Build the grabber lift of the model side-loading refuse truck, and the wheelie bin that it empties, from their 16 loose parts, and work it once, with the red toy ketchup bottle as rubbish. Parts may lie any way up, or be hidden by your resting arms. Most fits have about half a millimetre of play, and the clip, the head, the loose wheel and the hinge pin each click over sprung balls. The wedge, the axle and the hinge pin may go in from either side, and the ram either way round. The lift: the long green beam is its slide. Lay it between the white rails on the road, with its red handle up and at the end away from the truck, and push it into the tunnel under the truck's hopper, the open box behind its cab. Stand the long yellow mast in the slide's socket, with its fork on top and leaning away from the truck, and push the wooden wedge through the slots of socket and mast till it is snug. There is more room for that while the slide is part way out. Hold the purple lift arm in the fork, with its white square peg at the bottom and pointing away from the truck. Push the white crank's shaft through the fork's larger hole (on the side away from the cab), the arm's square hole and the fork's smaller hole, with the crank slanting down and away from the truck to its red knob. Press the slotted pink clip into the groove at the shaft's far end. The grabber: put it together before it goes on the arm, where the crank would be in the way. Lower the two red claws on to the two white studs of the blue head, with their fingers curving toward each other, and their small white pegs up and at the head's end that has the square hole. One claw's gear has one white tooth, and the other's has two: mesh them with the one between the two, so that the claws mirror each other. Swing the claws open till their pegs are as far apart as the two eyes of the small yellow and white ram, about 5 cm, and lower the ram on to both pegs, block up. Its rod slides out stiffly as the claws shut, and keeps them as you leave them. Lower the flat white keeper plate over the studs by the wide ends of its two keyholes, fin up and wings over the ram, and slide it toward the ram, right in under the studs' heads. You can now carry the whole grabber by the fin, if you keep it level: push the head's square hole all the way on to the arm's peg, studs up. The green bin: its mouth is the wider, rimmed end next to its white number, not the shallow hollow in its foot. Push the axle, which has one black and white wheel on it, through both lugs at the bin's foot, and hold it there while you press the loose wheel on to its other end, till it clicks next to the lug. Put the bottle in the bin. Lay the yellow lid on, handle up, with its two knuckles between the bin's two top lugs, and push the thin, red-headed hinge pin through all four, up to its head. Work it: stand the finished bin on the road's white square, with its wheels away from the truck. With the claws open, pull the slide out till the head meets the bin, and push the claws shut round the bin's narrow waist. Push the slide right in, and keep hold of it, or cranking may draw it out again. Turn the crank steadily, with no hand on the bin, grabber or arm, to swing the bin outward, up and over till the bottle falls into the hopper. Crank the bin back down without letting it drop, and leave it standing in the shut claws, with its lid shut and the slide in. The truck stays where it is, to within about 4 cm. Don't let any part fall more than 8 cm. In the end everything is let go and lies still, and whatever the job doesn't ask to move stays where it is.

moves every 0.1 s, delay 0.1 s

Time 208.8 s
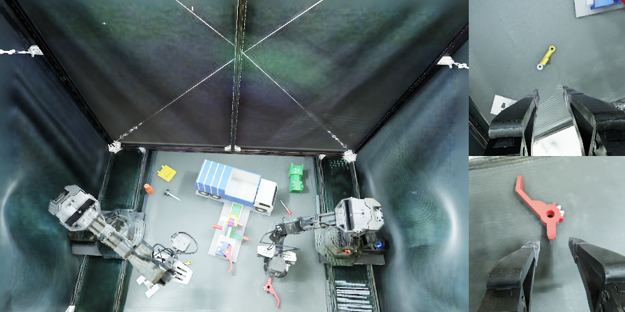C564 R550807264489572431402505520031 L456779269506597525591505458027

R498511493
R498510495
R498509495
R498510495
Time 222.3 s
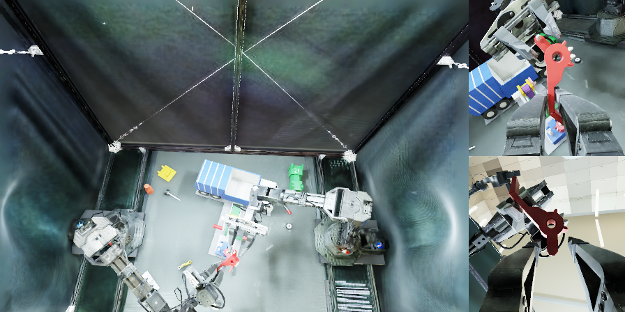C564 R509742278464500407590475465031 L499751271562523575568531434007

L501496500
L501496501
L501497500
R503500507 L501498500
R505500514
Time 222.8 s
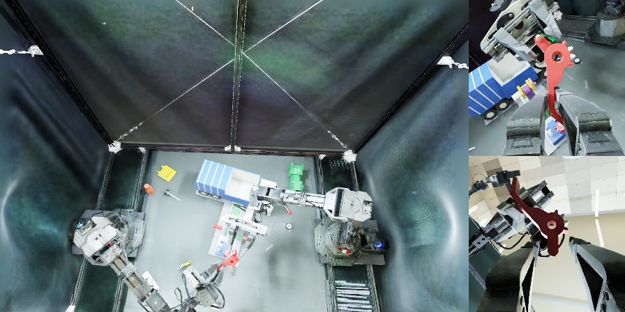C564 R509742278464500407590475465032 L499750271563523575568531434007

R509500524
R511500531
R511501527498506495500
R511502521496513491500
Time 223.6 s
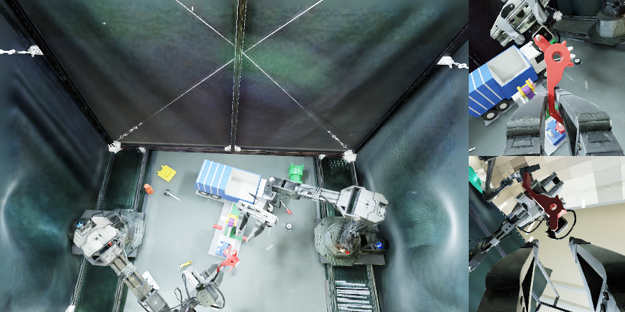C564 R516742291443500418575459448032 L499750271563523575568531433007

R507509507492518487500 L491528509490497505494
R508510507491517487500 L488538512485495508494
R506509505493512490500 L490530511488496506494
R506509505493512490500 L489532511487496507494
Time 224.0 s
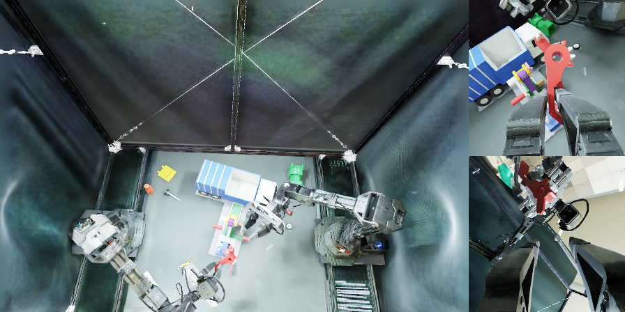C564 R519743293428502430558446439032 L496759274558537573568527432007

R507511505492514488500 L488536511485495508494
R505511504493511490500 L490530508488496506494
R506511502492511491500 L490532510487496507494
R508514502490513489500 L487537510485496508494
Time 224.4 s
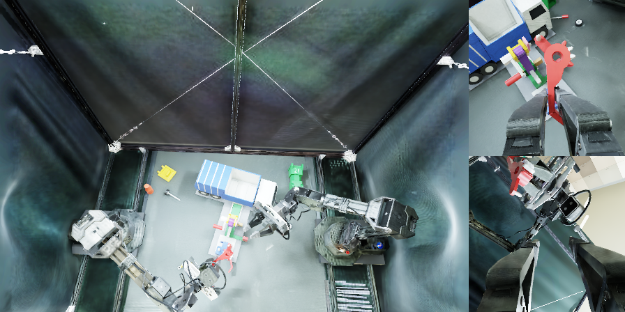C564 R521744295419504442543437435032 L493769276552551568569521431007

R507512500492510491500 L490531508488496506494
R507513501492510490500 L489533510487495507494
R508515502489512489500 L488537508484495508494
R507514500491509491500 L490531507488496506494
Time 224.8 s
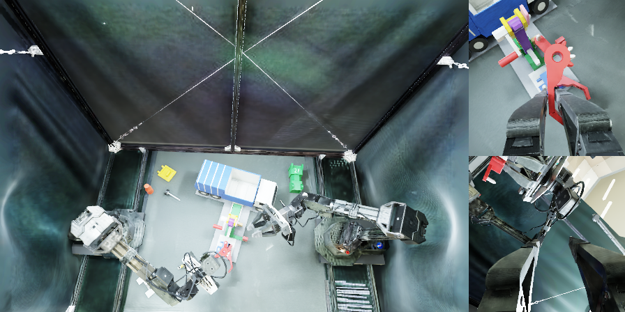C564 R524745296411507455527427437032 L490779279544567560571515431007

R507515500490509490500 L489533509487495507494
R509516502488512489500 L488538507485496508494
R507515500490509491500 L490532506488496507494
R507516499489508491500 L491534506489496506494
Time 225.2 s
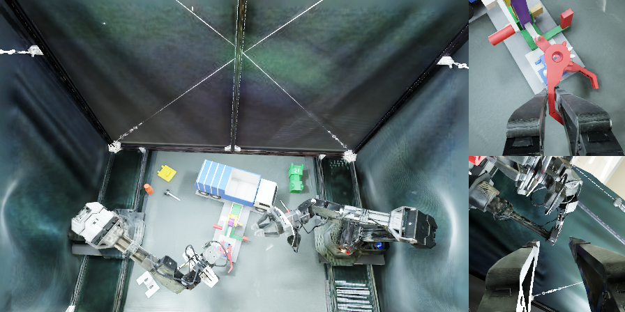C564 R528747296407509466513420442032 L488789281537578551574509433007

R508517501487510490500 L489540504489497507494
R507517501489509491500 L491537504490497506494
R508517500488509490500 L493526504495498505494
R510519502485511488500 L494517502499499504494
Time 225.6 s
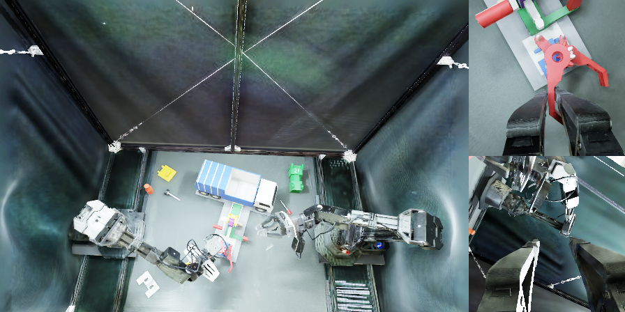C564 R531748297404512476501412452032 L487796282533584542575504434007

R512520501482512487500 L493513501500500504494
R512521501482511488500 L493513500500500504494
R511522500481511488500 L494512501501500504494
R511521501481511488500 L494511501501500503494
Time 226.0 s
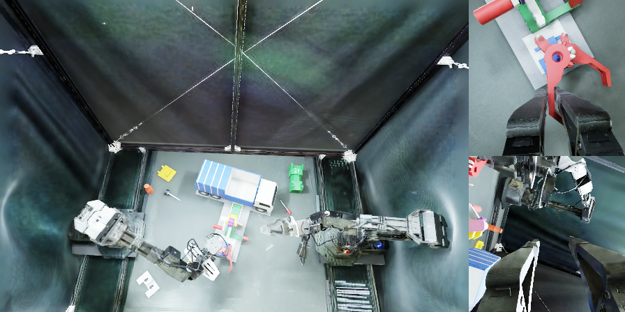C564 R535750298402518488486405472032 L486797282532585542575504434007

R511522500480511487500 L496509501
R512522501481511487500 L497505500
R511522500481510487500 L498503500
R511522500481510487500 L499502499
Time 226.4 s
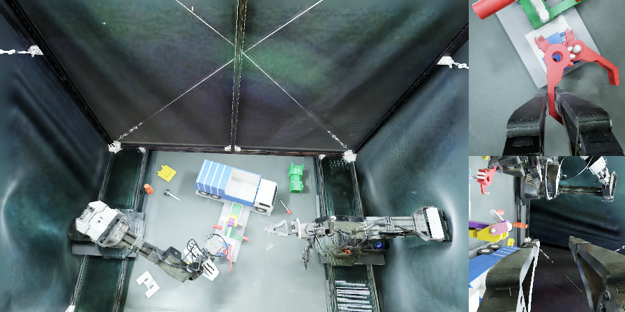C564 R540753298404527497473404501032 L485799283530585543575507434007

R511522499481510487500
R510521499481510486500
R510519499482510487500
R509517499482511487500
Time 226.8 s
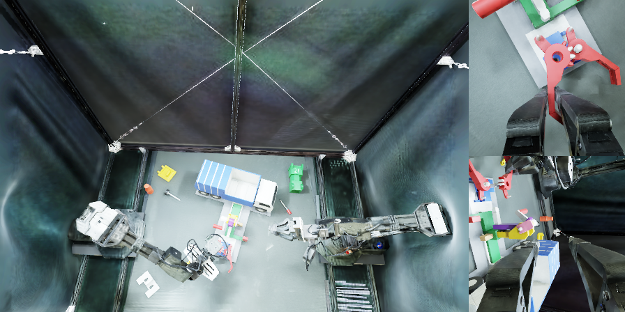C564 R544757298408538502463410524032 L485800283530585543575507434007

R508514499483511488500
R507512499484510488500
R507511500485511487500
R507511500484512487500
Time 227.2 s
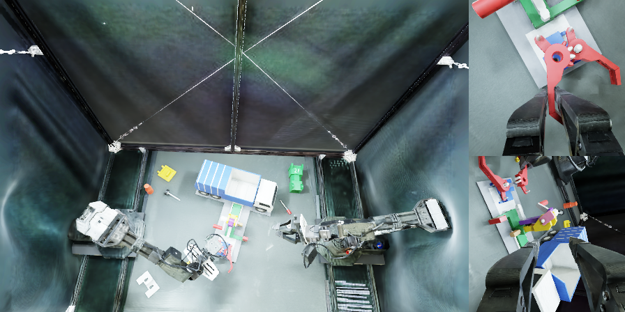C564 R548760299414550506458423548032 L485800283530585543575507434007

R507511498484511487500
R507510498485511487500
R507511499486512486500
R507511499486513485500
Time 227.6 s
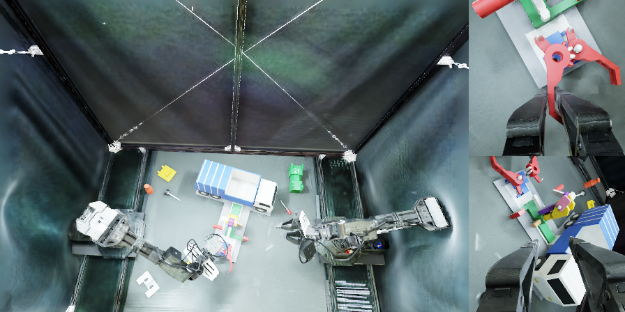C564 R552761299422562507458440568032 L485800283530585543575507434007

R506512498487513485500
R506512499487513485500
R506512499488513484500
R506511500488514484500
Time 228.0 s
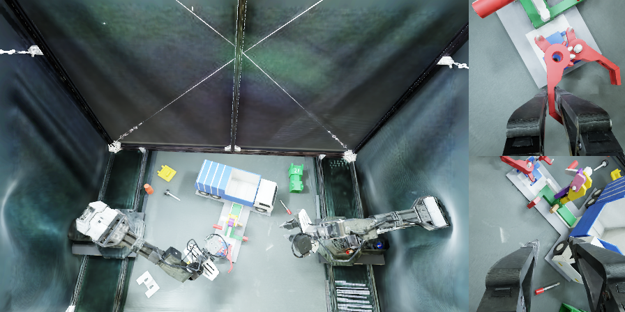C564 R555763298434575507463460583032 L485800283530585543575507434007

R506511501489515484500
R506511502490515484500
R506511501490515484500
R506510502490516484500
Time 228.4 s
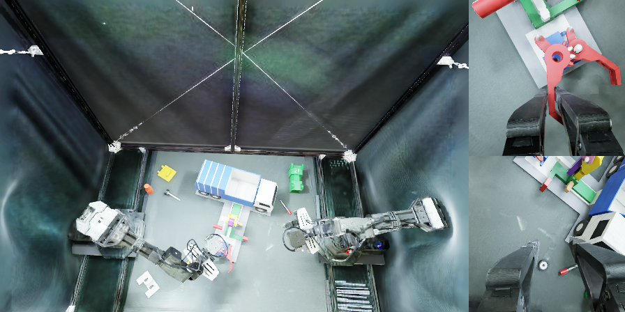C564 R558766298451587505476480595032 L485800283530585543575507434007

R506510502491516484500
R506510502491515483500
R505509501492515483500
R506509502492515483500
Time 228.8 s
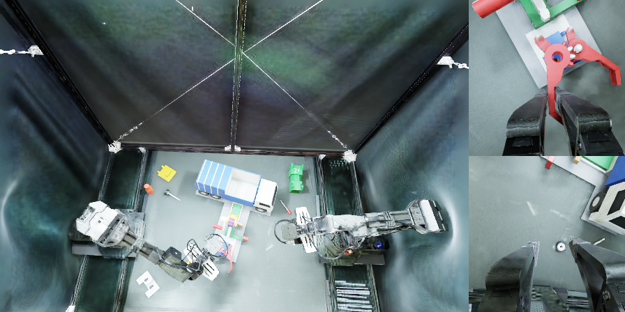C564 R561768299468595502492495600032 L485800283530585543575507434007

R506509502494511486500
R505509502496508490500
R504508502498506492500
R505509501499505493500
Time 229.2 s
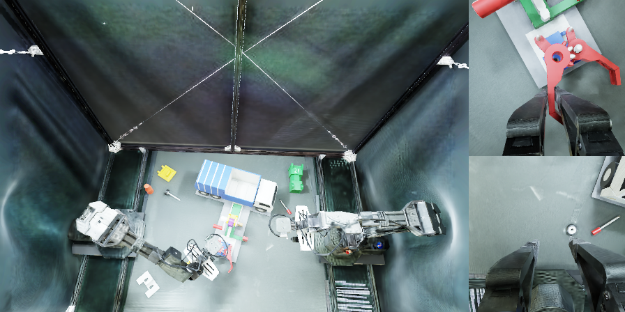C564 R563769299478597499501501600032 L485800283530585543575507434007

R505508501499504493500
R504508502499503494500
R502507503500502495500
R500506502500502496500
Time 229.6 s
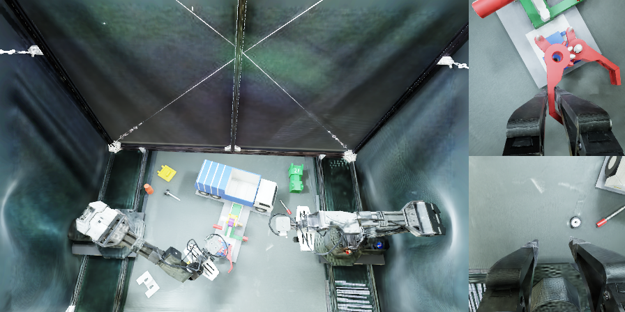C564 R565770299481598498505503600032 L485800283530585543575507434007

R499506502501501497500
R499506502501501497500
R498506502501500497500
R499504502
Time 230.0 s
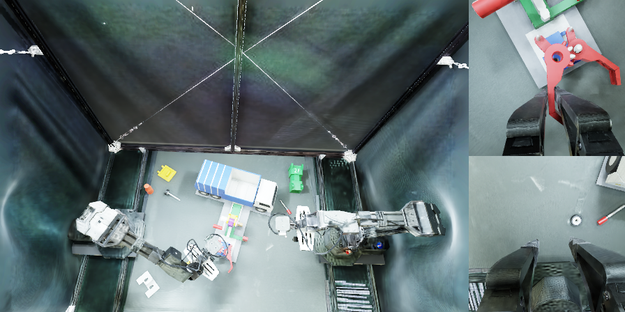C564 R565771299483599498506503600032 L485800283530585543575507434007

R499502501
hold
hold
hold
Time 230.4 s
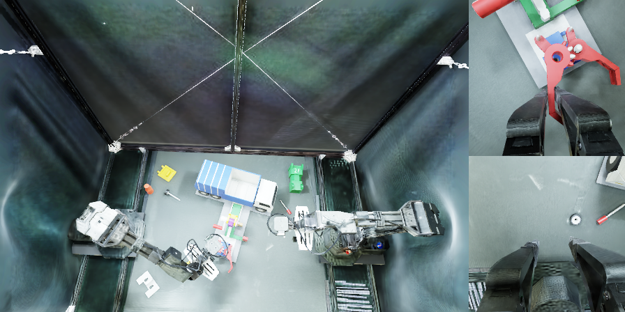C564 R565772299485599498506503600032 L485800283530585543575507434007

hold
L499500500
L499501499499499500494
L498503500
L499504500
L498506500
L498507501
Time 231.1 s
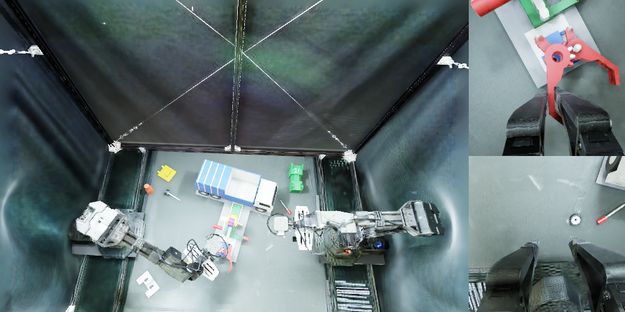C564 R565772299484599498506503600032 L485800282530586542576505435007

L498506501
L498504501
L499503501
L499502501
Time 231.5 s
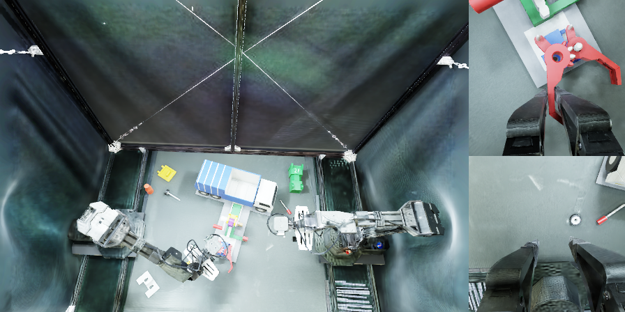C564 R565771299484599498506503600032 L485801282530586542576506435007

L498503501
L499502501
L499502501
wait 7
L500501501
L500502501
L500502500
L500503500
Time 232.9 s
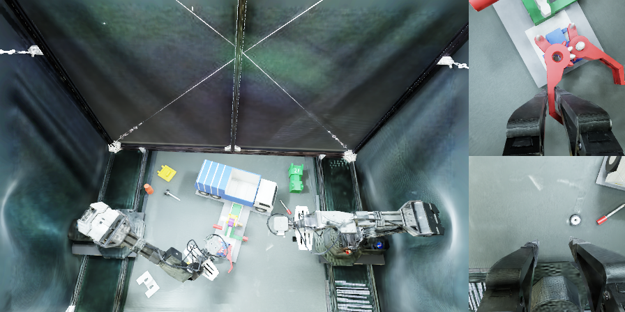C564 R565771299484599498506503600032 L485802283530586542575506435007

L500504500
L500506500
L500504500
hold
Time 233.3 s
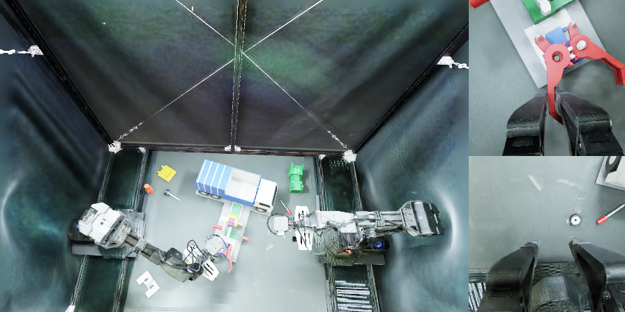C564 R565771299484599498506503600032 L485804283530586542575506435007

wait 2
L500502500
L500504501501500499494
L499505501
L499505500
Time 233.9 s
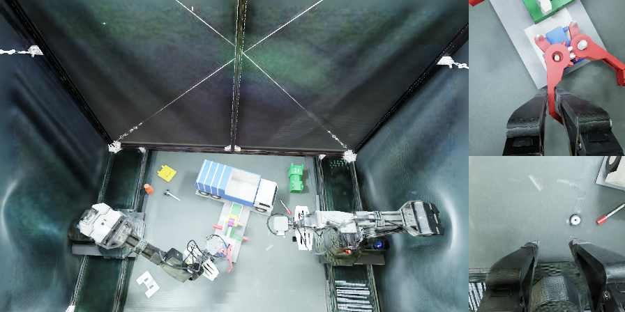C564 R565771299484599498506503600032 L485805283530585543576506435007

L500504500
L500504499
L500506499
L500507500
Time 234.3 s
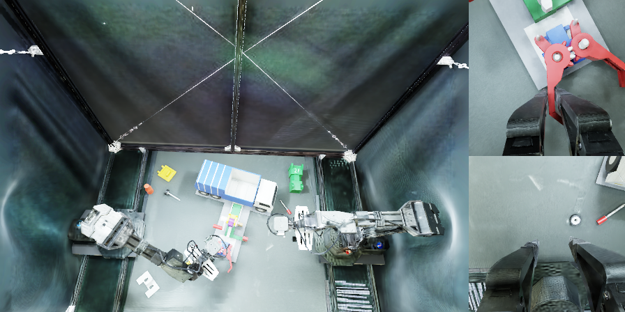C564 R565771299484599498506503600032 L485807283530585543576506435007

L499506500
L500506500
L500507500
L500505500
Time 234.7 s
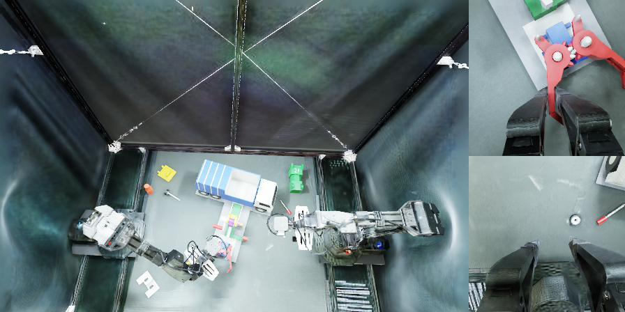C564 R565771299484599498506503600032 L485809283530585543576506435007

L499503500
hold
hold
hold
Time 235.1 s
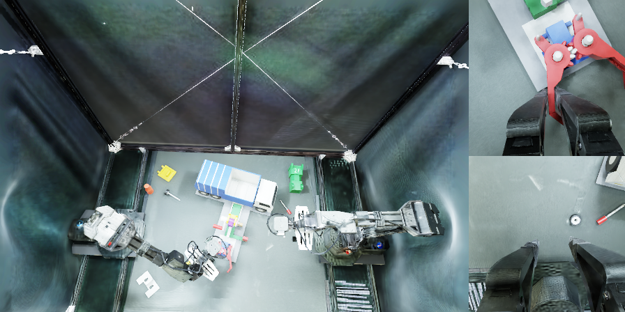C564 R565771299484599498506503600032 L485810283531585543576506435010

L499501500500500501526
L499501500500500501526
L500501500500500500519
hold
hold
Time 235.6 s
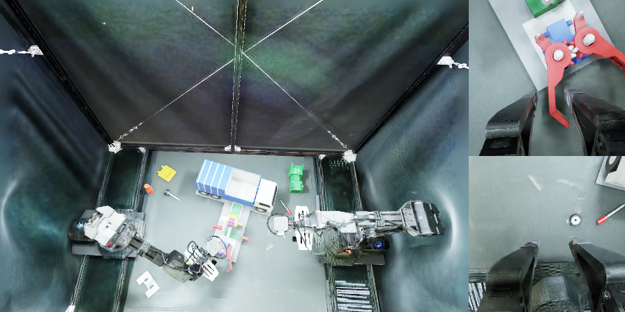C564 R565771299484599498506503600032 L485810283530585543576506435031

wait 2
L497492497
L496485495
L493474489
L491467486
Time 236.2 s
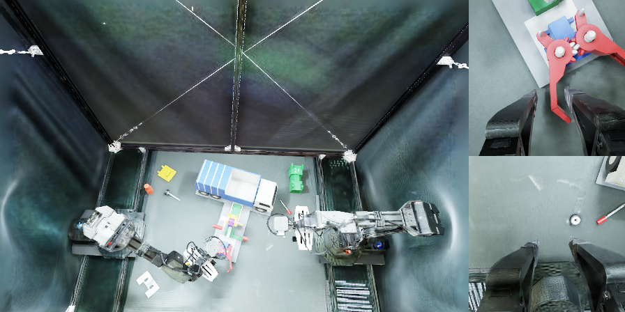C564 R565771299484599498506503600032 L483808282529585544576508435031

L491468484500493497500
L493473484502485497500
L492481486504480497500
L491487487504479498500
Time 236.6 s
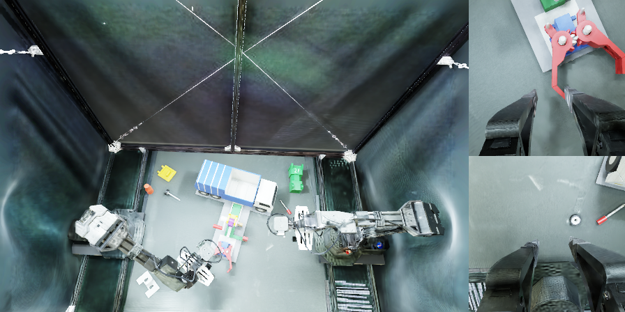C564 R565771299484599498506503600032 L479799277524583550584508447031

L489493487505479499500
L489495487505478499500
L489496487505478499500
L489497487504478499500
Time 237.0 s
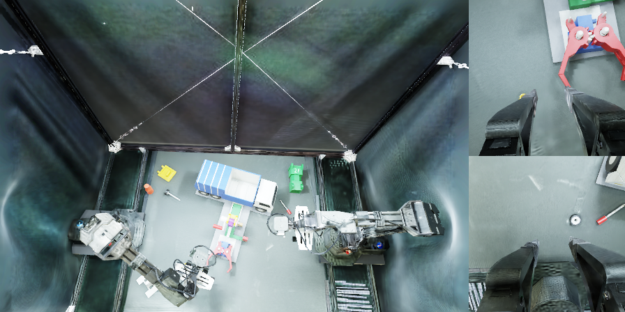C564 R565771299484599498506503600032 L474798272508579561596510476031

L488499487504478499500
L487500488505478500500
L487500488505478500500
L487501489505478500500
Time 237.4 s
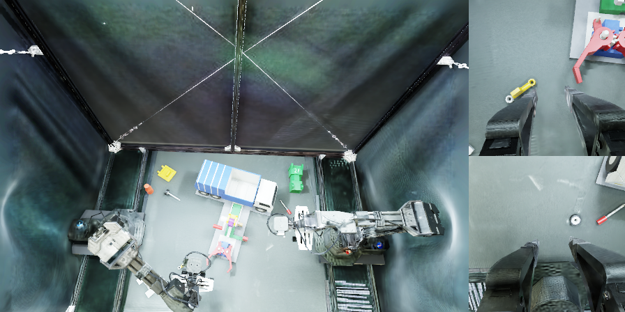C564 R565771299484599498506503600032 L470799269492575566599510500031

L487502489505478499500
L486503490504478499500
L486504491504479499500
L487504493504481500500
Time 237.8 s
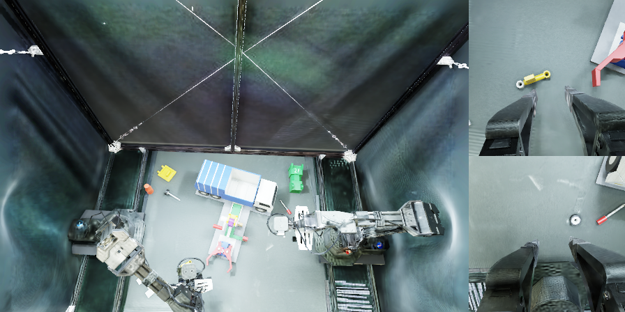C564 R565771299484599498506503600032 L466802266476571566596508527031

L491503495503486500500
L494502498502489500500
L496503500501490500500
L496503502501491500500
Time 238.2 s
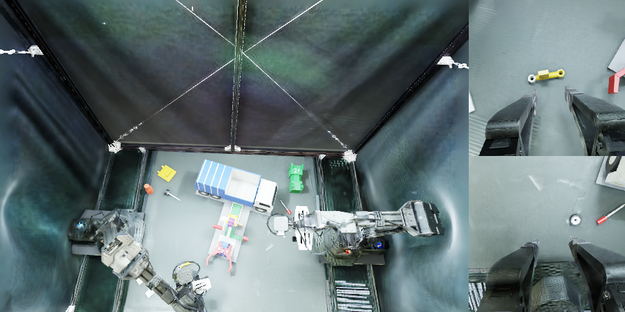C564 R565771299484599498506503600032 L463804265466568565591506541031

L496503503501491499500
L496503503501491499500
L496503502501493500500
L497501503500495501500
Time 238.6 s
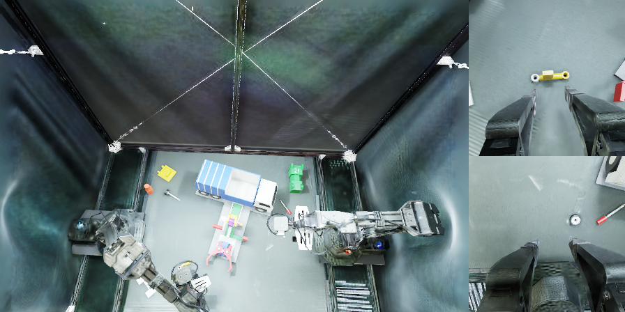C564 R565771299484599498506503600032 L462806265462568563587505549031

L498499503500497501500
L498499503
L499498502
L498498502
L499498502
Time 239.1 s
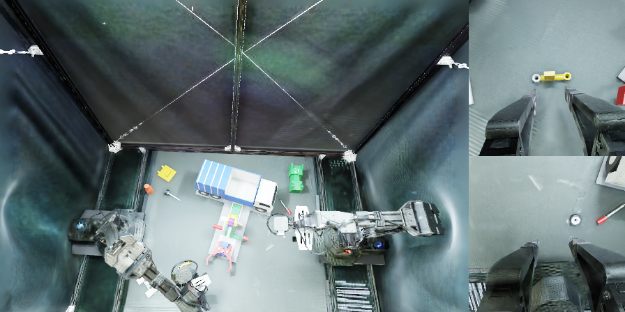C564 R565771299484599498506503600032 L462806266460568562586505550031

hold
hold
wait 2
L499501502
L498504504498500499500
